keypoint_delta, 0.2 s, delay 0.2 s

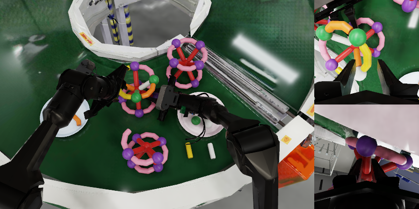R -44 790 431, -85 33 40, -28 36 -89, 17. L -124 676 374, 20 91 37, -59 41 -69, 38. Camera 838, -1 90 44, 100 1 0

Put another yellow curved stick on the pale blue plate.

R498500498496505486505494516 L504527510505498504498502496
